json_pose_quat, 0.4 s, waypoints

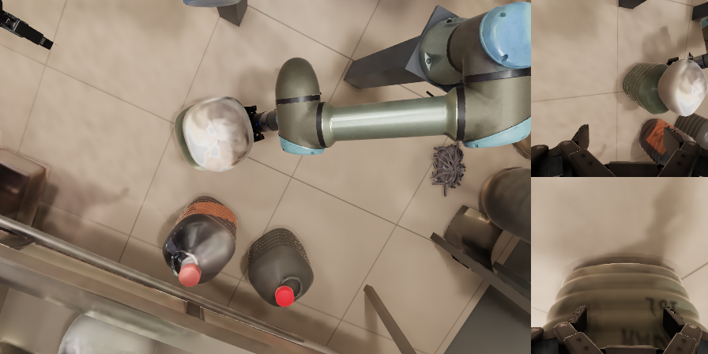R -414 67 123, -36 43 -83, -77 -64 0, 88. L -402 621 637, -18 -41 -89, 1 -91 42, 87. Camera -314 85 1531, -18 -14 -97, 43 -90 5
{"right": {"position": [-0.414, 0.067, 0.123], "rotation": [0.125, -0.865, 0.406, 0.265], "gripper": 0.088}, "left": {"position": [-0.402, 0.621, 0.637], "rotation": [0.212, 0.973, -0.016, -0.088], "gripper": 0.087}}

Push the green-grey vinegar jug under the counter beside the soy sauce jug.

{"right": {"position": [-0.412, 0.064, 0.122], "rotation": [0.125, -0.865, 0.406, 0.266]}}
